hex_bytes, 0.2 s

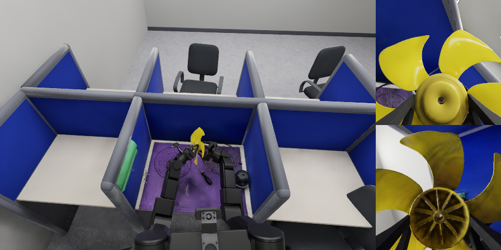R 67 1016 687, -90 -22 37, -31 93 -20, 67. L 41 1011 687, 69 -11 71, 35 -81 -47, 65. Camera 1304, 0 76 65, 100 0 0

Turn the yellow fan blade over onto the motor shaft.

8187FF7E880D8008062407F980A7F6800800800C25
